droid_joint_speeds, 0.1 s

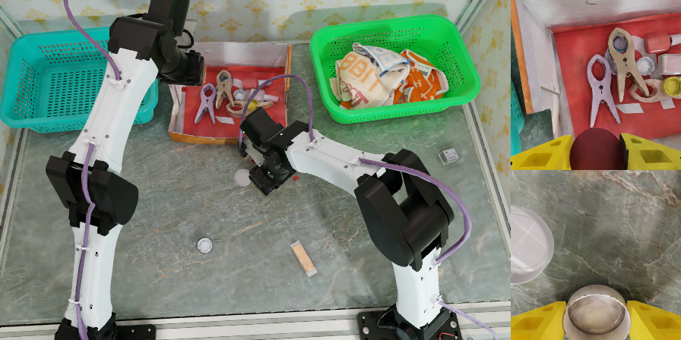R joints 36 120 83 -42 0 -3, 341 -49 13, 14 11 -98, 64 -77 0, 39. L joints -16 141 150 -74 0 -9, 526 119 174, 40 -14 -91, -19 -98 6, 30. Camera 1 -2 858, 39 -1 -92, -6 -100 -1

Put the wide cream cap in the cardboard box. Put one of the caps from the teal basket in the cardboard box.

[0.00, 0.00, 0.00, 0.00, 0.00, 0.00, 0.65, -0.16, -0.04, -0.58, 0.38, -0.02, -0.10, 0.75]
